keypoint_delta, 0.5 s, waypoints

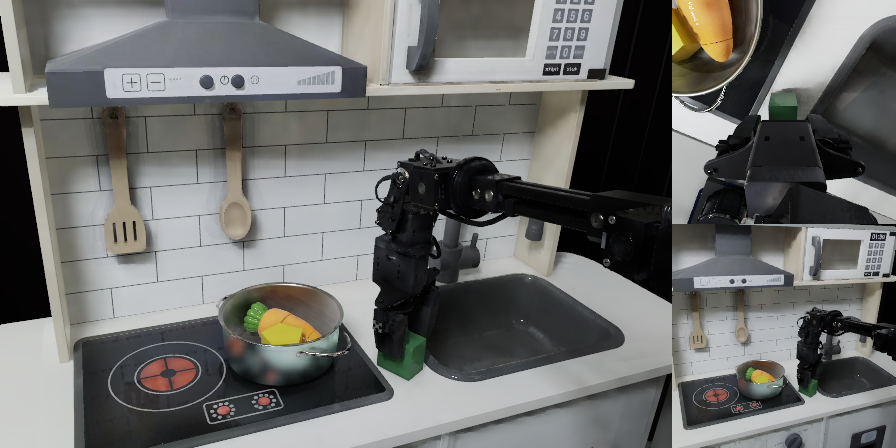R 81 316 499, 0 100 -1, 64 0 77, 42. Camera 356, 2 38 93, 100 -4 0

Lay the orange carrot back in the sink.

R445439495502504518498493531
